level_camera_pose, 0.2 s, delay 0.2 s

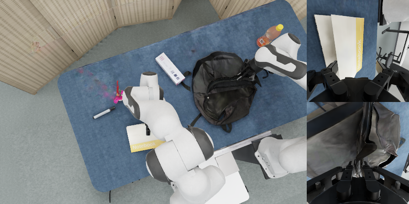R 464 1245 342, -40 88 -27, 4 -27 -96, 12. L -32 1303 67, -4 66 -75, 12 -74 -66, 85. Camera 1383, 0 99 16, 100 0 0
R616811336460588473504473404012 L492826267496566425512426434085

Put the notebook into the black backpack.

R618812335462588472504471404000 L491827266496567426512427433042
